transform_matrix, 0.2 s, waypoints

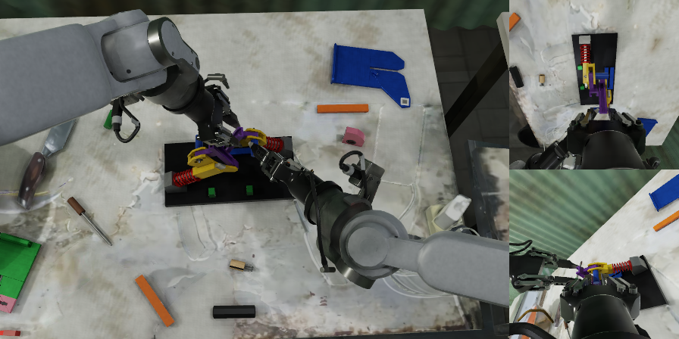R 488 -29 128, 71 53 -46, -1 -65 -76, 21. L 499 3 156, 1 -42 -91, 100 -1 1, 31. Camera 119 -7 996, 35 -2 -94, -5 -100 0
right matrix: 0.700 -0.007 0.714 0.488 -0.547 -0.648 0.530 -0.029 0.460 -0.761 -0.457 0.128; gripper: 0.021
left matrix: 0.008 1.000 0.006 0.499 0.909 -0.005 -0.416 0.003 -0.416 0.009 -0.909 0.156; gripper: 0.031

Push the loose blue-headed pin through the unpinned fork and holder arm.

right matrix: 0.700 -0.007 0.714 0.488 -0.547 -0.648 0.530 -0.029 0.459 -0.762 -0.457 0.129
left matrix: 0.009 1.000 0.018 0.504 0.910 -0.001 -0.414 0.004 -0.414 0.020 -0.910 0.156
